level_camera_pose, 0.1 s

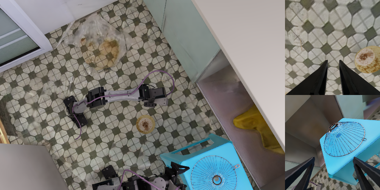R 187 1473 -113, 92 36 14, -8 53 -84, 89. L 66 1898 291, 24 97 -2, -17 2 -99, 27. Camera 2000, 0 99 17, 100 0 0
R547868222592536514492553416089 L517975323524597498483502401027

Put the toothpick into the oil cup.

R547868222592536514492553416090 L521977333524597494479499402027
